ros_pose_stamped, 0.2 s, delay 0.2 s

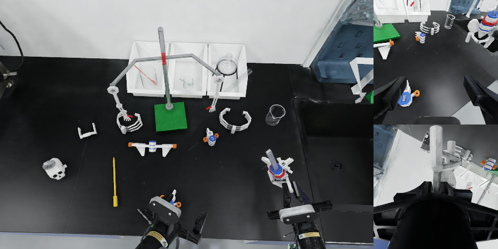R 349 -300 148, 97 8 -21, -16 89 -42, 8. L 286 -7 133, 70 -49 -52, -47 -86 19, 91. Camera 170 -13 839, 47 2 -88, 4 -100 0
right_pose: {position: {x: 0.3487, y: -0.3004, z: 0.1477}, orientation: {x: -0.202, y: 0.750, z: -0.112, w: 0.620}}
right_gripper: {position: 0.0080}
left_pose: {position: {x: 0.2864, y: -0.0073, z: 0.1331}, orientation: {x: 0.854, y: -0.172, z: 0.449, w: 0.199}}
left_gripper: {position: 0.0908}

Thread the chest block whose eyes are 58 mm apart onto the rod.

right_pose: {position: {x: 0.3488, y: -0.3004, z: 0.1479}, orientation: {x: -0.202, y: 0.750, z: -0.112, w: 0.620}}
right_gripper: {position: 0.0000}
left_pose: {position: {x: 0.2772, y: 0.0310, z: 0.0804}, orientation: {x: 0.878, y: -0.172, z: 0.427, w: 0.128}}
left_gripper: {position: 0.0909}
